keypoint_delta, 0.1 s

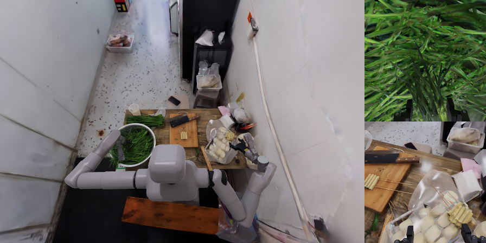R 392 1044 371, -34 58 74, 91 -1 42, 70. L -449 1221 416, -3 99 14, -98 0 -20, 52. Camera 1332, 1 89 46, 100 -1 0

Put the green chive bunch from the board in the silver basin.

L499513499505501500494501498
